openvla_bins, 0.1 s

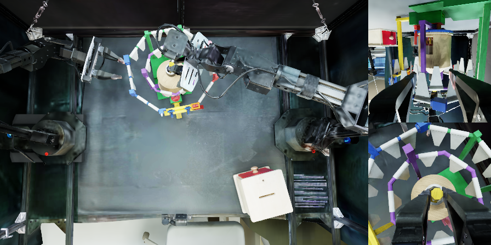R -37 -171 632, -67 -15 73, 32 -94 10, 15. L -219 -184 731, 91 23 35, 20 -97 13, 46. Camera 857, 2 -9 -100

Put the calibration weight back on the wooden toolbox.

128 127 119 128 128 128 0 128 128 128 128 128 128 195
